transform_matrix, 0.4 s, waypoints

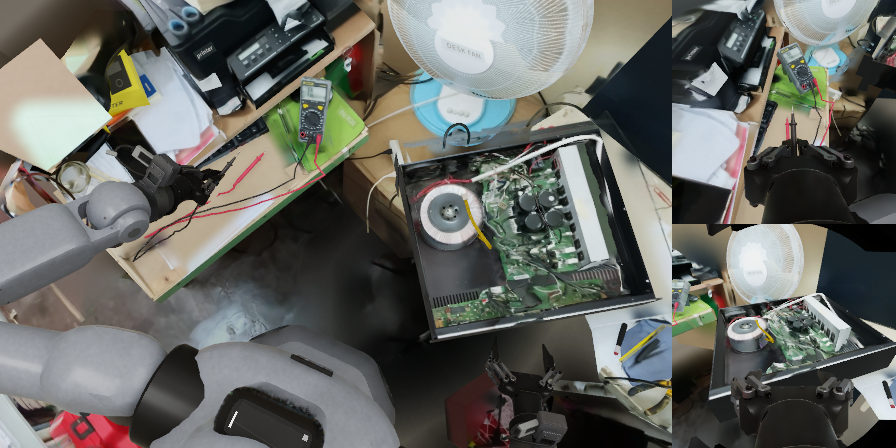R 304 -339 150, 79 18 -58, 25 -97 4, 90. L 378 347 149, 60 -16 -79, -29 -96 -3, 11. Camera 128 -28 1255, 22 10 -97, 40 -92 0
right matrix: 0.556 0.249 0.793 0.304 0.173 -0.968 0.183 -0.339 0.813 0.036 -0.581 0.150; gripper: 0.090
left matrix: 0.747 -0.293 0.597 0.378 -0.246 -0.956 -0.161 0.347 0.618 -0.027 -0.786 0.149; gripper: 0.011

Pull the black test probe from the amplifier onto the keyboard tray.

left matrix: 0.816 -0.321 0.481 0.431 -0.298 -0.946 -0.126 0.315 0.496 -0.041 -0.868 0.064; gripper: 0.000
